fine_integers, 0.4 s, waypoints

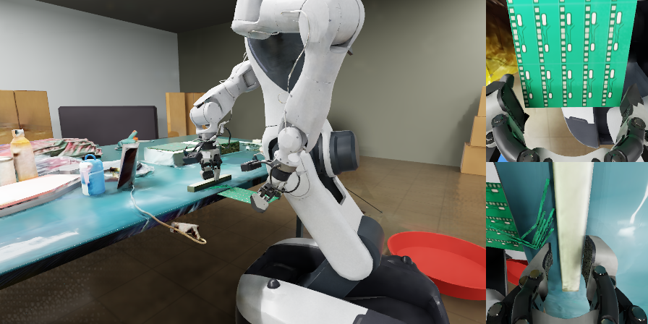R 199 197 25, -16 7 -98, 98 -10 -16, 36. L -49 237 -15, 41 -6 -91, -13 -99 1, 112. Camera -419 1024 316, 49 -84 -21, -86 -50 0
19855,19688,2501,-22142,-19955,1061,3592,-4884,23705,-1540,30281,-1901,6503,11164

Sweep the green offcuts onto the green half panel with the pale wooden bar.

17259,19834,2285,-22108,-19898,1135,3493,-4885,23705,-1540,30282,-1901,6503,8812
